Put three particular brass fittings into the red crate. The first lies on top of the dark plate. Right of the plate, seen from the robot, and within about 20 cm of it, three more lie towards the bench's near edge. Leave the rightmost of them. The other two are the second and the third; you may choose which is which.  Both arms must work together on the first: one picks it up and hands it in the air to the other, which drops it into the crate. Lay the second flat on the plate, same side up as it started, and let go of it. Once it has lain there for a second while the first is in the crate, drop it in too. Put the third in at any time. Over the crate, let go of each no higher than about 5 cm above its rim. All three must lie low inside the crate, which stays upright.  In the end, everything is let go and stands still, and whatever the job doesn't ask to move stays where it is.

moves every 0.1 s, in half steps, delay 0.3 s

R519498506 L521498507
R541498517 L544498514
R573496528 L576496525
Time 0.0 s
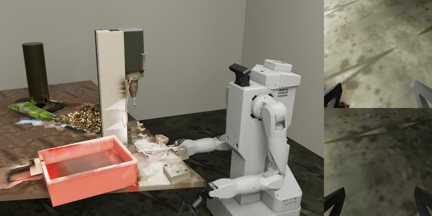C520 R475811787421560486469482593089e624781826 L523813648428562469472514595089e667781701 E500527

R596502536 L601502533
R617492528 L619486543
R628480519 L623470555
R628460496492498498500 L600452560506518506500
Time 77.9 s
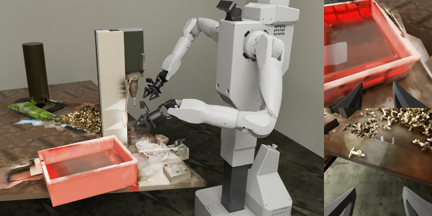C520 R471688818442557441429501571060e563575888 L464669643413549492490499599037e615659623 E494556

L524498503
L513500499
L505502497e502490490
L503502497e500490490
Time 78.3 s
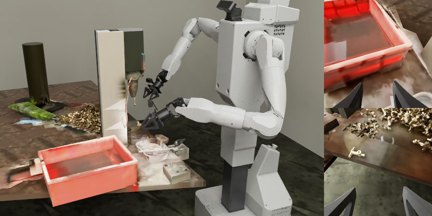C520 R471688818442557441429501571060e563575888 L471668645413549491490499599037e622660622 E494556

L501498496
L499494496
L498494498
hold
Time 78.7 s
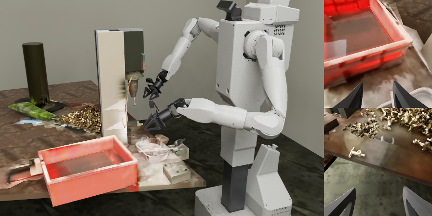C520 R471688818442557441429501571060e563575888 L473670644414550491490500599037e623659621 E494556

hold
hold
hold
hold
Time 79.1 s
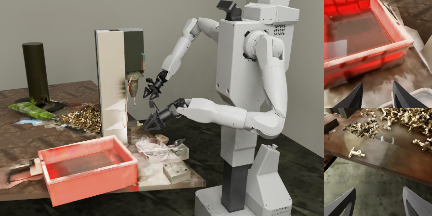C520 R471688818442557441429501571060e563575888 L473669644414550491489500599037e623659621 E494556

hold
hold
hold
hold
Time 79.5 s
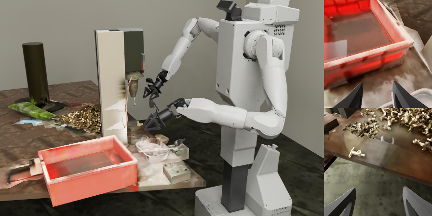C520 R471688818442557441429501571060e563575888 L473669644414550491489500599037e623659621 E494556

hold
hold
hold
hold
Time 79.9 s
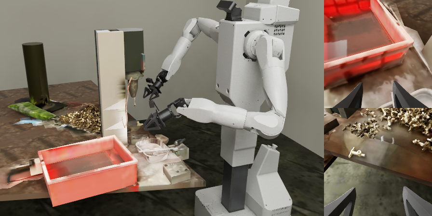C520 R471688818442557441429501571060e563575888 L473669644414550491489500599037e623659621 E494556

done
